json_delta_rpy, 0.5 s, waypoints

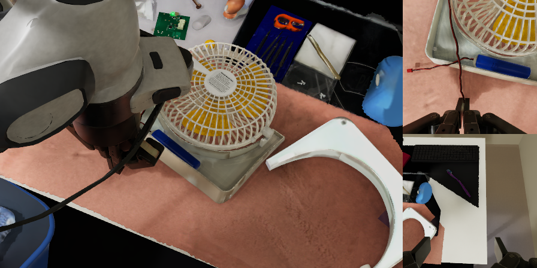R 348 -368 401, 47 -2 -88, -3 -100 0, 88. L 347 194 27, 8 -1 -100, -13 -99 0, 5. Camera -3 0 737, 51 13 -85, 33 -94 5

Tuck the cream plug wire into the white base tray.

{"left": {"position": {"x": 1.9, "y": -22.7, "z": 15.8}, "rotation": {"roll": 0.8, "pitch": 9.1, "yaw": 16.8}, "grip": 0.00}}
